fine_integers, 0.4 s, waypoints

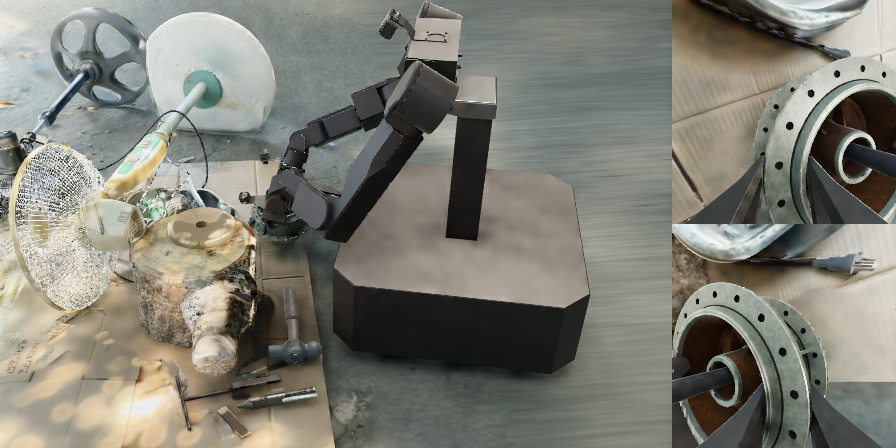R 533 -223 147, 22 48 -85, 0 -87 -49, 30. L 532 -75 149, 24 -39 -89, 0 -92 40, 32. Base. Camera 47 1691 1386, 14 -81 -56, -99 -17 0
53325,-22334,14716,-26142,763,-2916,2991,53199,-7510,14871,27155,637,3365,3168,0,0,0

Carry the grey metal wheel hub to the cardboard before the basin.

53901,-22574,13357,-26117,837,-3162,0,53677,-7814,13646,27066,650,3489,0,0,0,1
